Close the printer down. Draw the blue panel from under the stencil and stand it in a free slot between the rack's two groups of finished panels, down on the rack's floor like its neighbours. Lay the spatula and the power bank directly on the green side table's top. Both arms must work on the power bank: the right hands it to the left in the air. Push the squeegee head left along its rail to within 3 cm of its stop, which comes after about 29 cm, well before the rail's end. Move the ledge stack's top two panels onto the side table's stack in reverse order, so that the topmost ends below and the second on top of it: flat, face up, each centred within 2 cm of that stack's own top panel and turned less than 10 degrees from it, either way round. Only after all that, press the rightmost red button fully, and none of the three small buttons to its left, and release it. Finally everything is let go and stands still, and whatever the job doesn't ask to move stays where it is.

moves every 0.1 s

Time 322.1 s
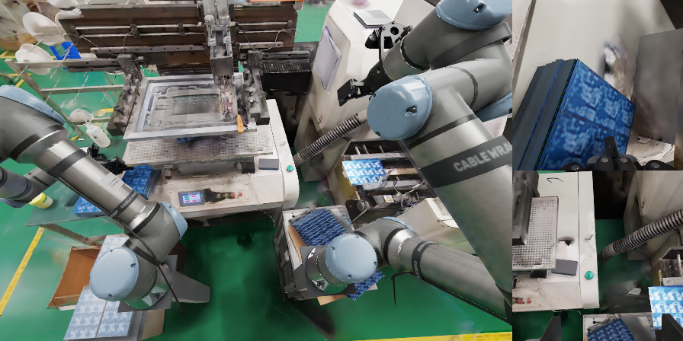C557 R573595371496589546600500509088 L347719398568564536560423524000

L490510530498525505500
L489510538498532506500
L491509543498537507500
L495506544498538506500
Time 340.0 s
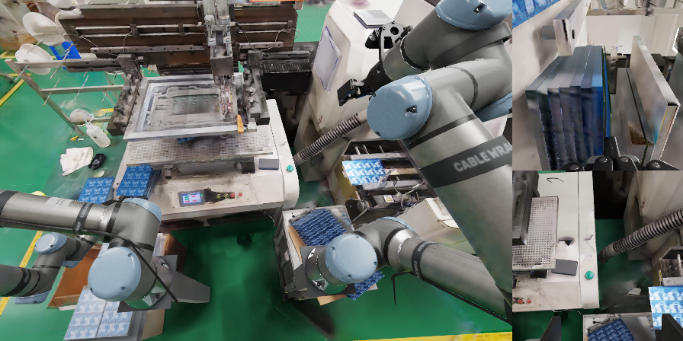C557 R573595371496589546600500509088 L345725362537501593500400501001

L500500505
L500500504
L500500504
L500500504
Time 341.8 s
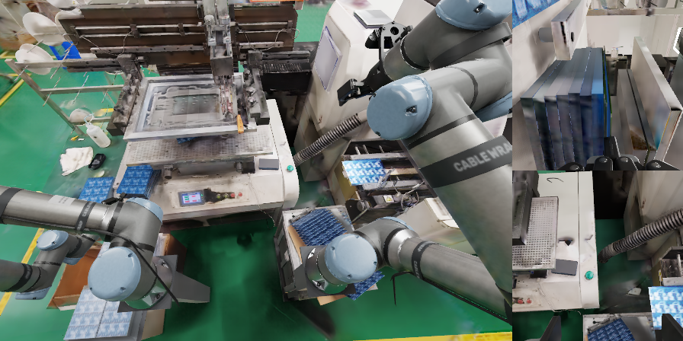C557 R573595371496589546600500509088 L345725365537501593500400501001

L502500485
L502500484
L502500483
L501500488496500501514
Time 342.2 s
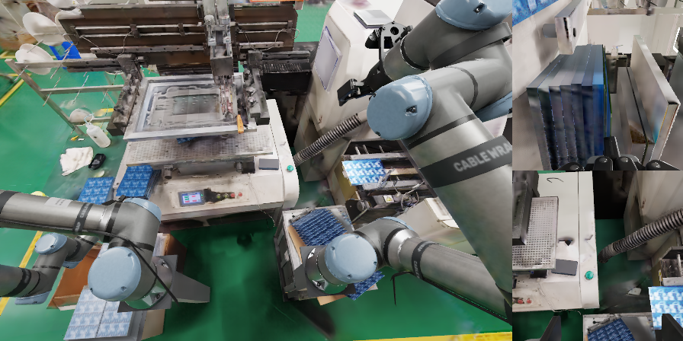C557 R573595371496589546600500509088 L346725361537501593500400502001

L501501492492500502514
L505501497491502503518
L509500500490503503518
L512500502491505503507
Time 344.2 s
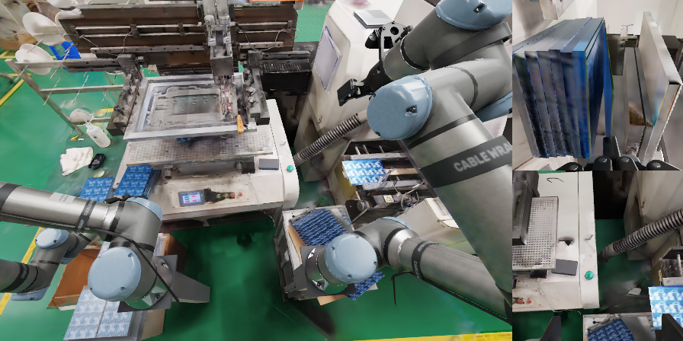C557 R573595371496589546600500509088 L353721361545509589500401510002

hold
hold
hold
hold
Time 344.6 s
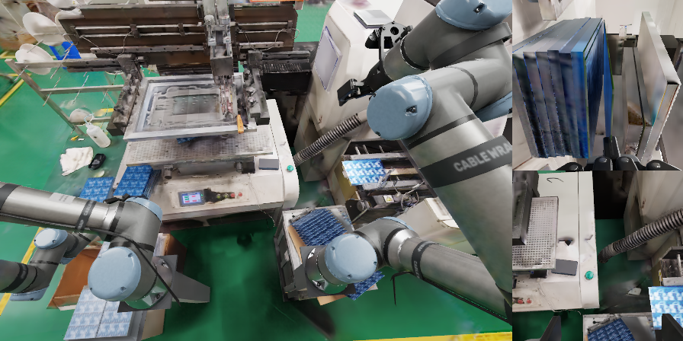C557 R573595371496589546600500509088 L353721361546509589500400510002

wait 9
L494488486502499500498
L488477472505498500498
L482465459508497500498
L478458450511497500498
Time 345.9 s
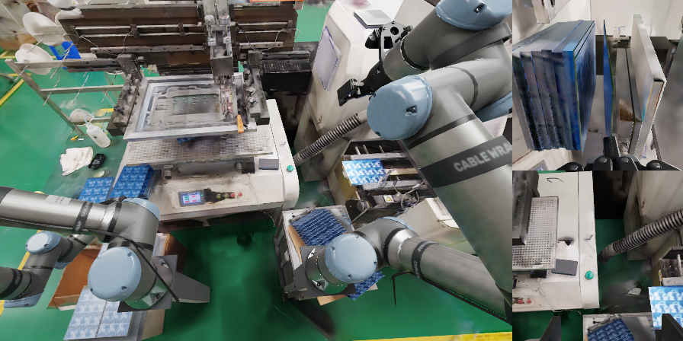C557 R573595371496589546600500509088 L351717355544506589500400507002

L481466459509498500498
L486475471507499501498
L492485483504499501498
L495492491
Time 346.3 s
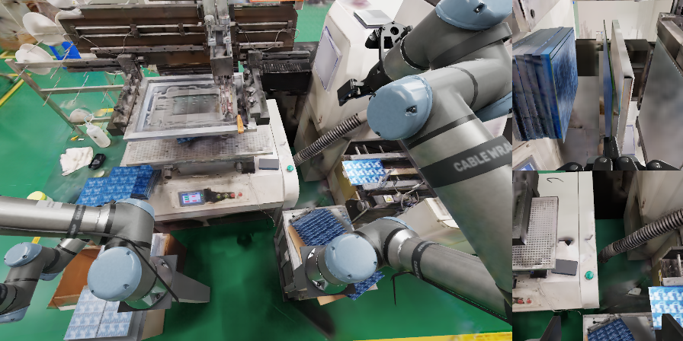C557 R573595371496589546600500509088 L347710347543500590500400500002

L497496496
L498498498
L499499499
hold
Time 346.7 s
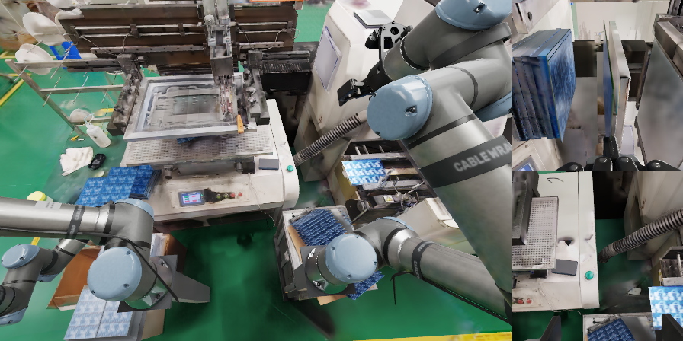C557 R573595371496589546600500509088 L347709346543500590500400500002

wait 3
L494503500
L476509498
L451517495500499499498
L426526493
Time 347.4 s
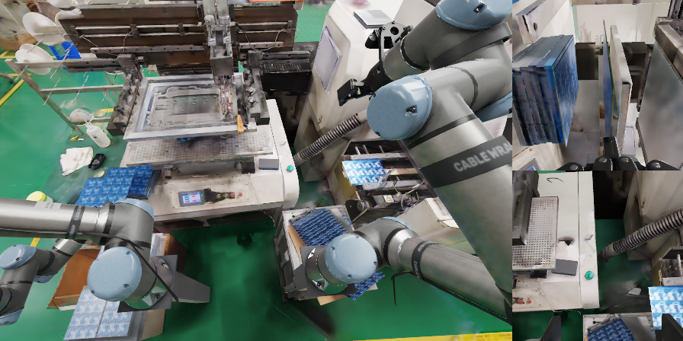C557 R573595371496589546600500509088 L341711346543500590501400500002

L405533491500498499498
L394536490500497499498
L394535491
L405531492
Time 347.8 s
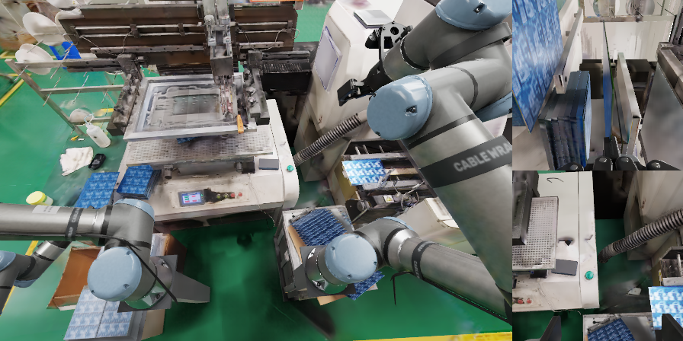C557 R573595371496589546600500509088 L317719343541500591500400500002

L426524495
L451516497
L472510499
L486506500
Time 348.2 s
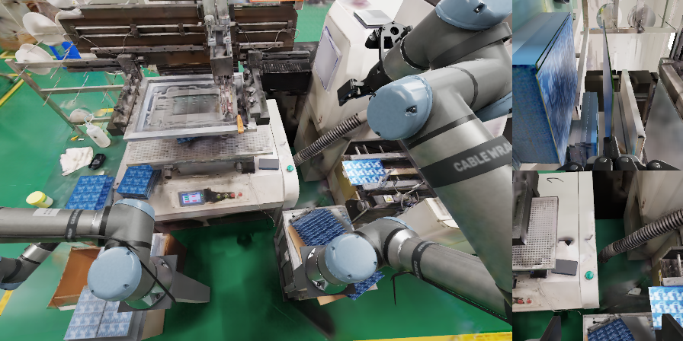C557 R573595371496589546600500509088 L303723342540500592500400500002

L494503500
L498502500
hold
hold
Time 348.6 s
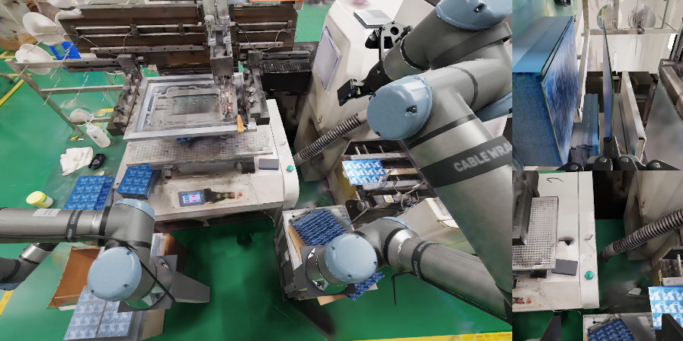C557 R573595371496589546600500509088 L302724342540500592500400500002

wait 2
L501506500
L500512500
L500517500
L500521500
L500523500
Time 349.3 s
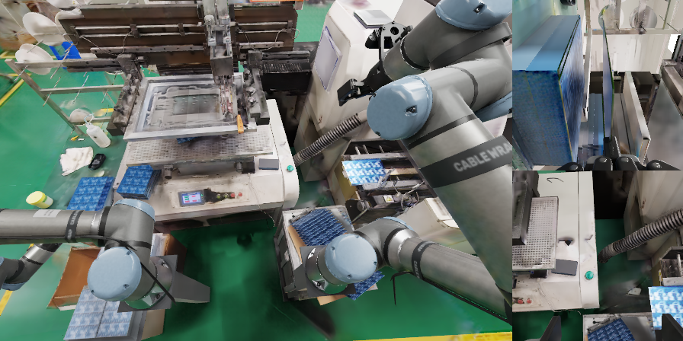C557 R573595371496589546600500509088 L302727342540500592499400500002

L500524500
L500525500
L500524500
L500519500500499501514
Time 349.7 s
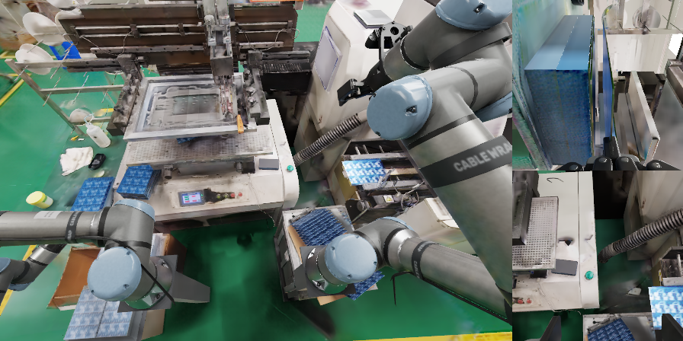C557 R573595371496589546600500509088 L302733342540500592499400500002

L500513500500499501514
L499507500500499501514
L499503500500500501514
hold
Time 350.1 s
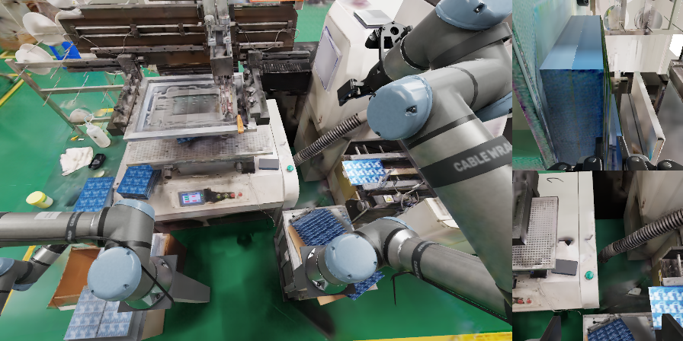C557 R573595371496589546600500509088 L302736343540500592500400500016

hold
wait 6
L503500494498499500500
L506500489497499501500
L508501484496499501500
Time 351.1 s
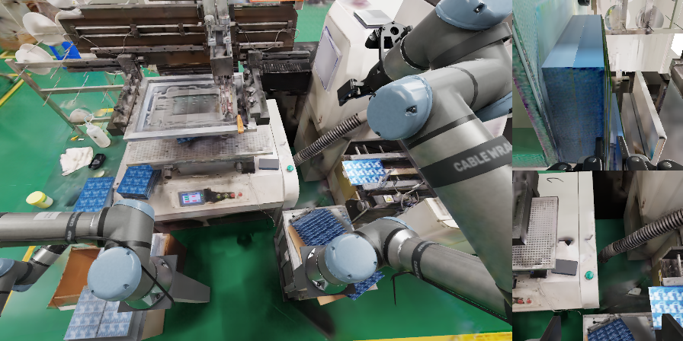C557 R573595371496589546600500509088 L303736341540501592501400501016

L510501481495500502500
L508501484496500501500
L506500488497500501484
L503500493498500501484
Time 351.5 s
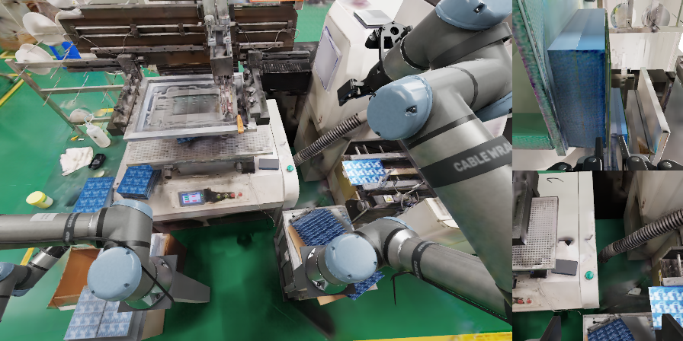C557 R573595371496589546600500509088 L305736338540505592502400504016

L502500496499500500484
L501500498
hold
hold
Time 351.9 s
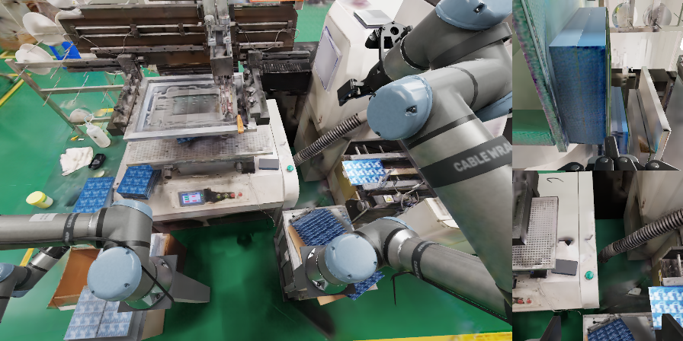C557 R573595371496589546600500509088 L305736337540505592502400505000

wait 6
L499500506498500501500
L499500512496500502500
L498500518495500503500
L499501522494500503500
L498501524493500503500
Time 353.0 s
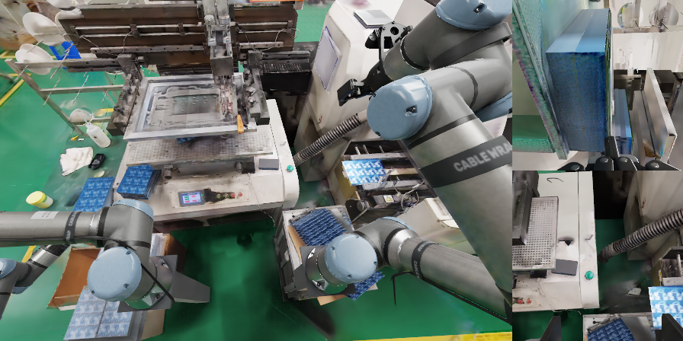C557 R573595371496589546600500509088 L305736340539509591504400509000

L499501519494500502500
L499500513496500502500
L509480507494502503500
L518461502492503504500
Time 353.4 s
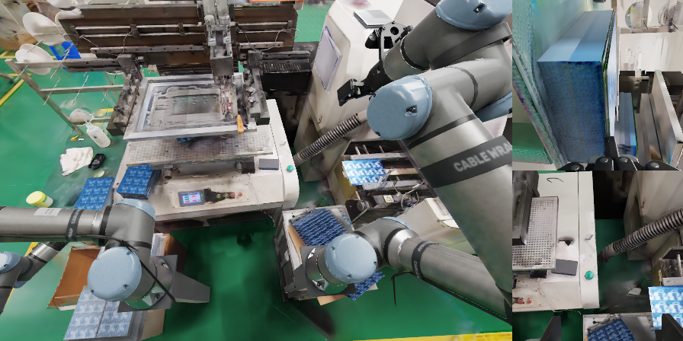C557 R573595371496589546600500509088 L305735344539514591506401513000

L534446508487507507500
L547439515482509509500
L557436522478511511500
L547452519482509509500
